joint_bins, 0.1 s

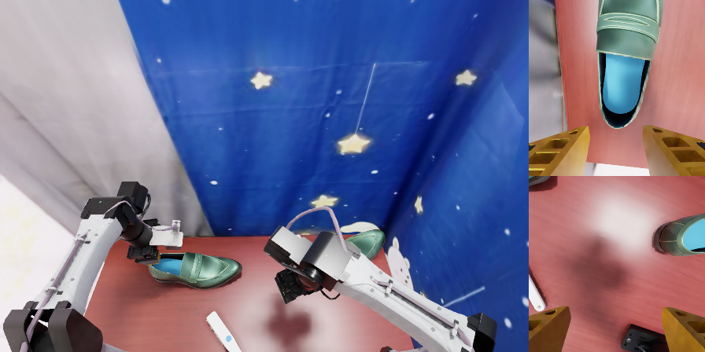R joints 53 85 87 -83 9 29, 185 -102 225, 21 4 -98, 39 -92 5, 69. L joints 0 91 84 -78 6 86, 297 294 182, 9 -10 -99, -99 -8 -8, 40. Camera -42 -27 900, 64 1 -77, -1 -100 -3

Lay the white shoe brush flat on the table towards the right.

134 136 133 128 126 130 173 128 128 128 128 128 128 109
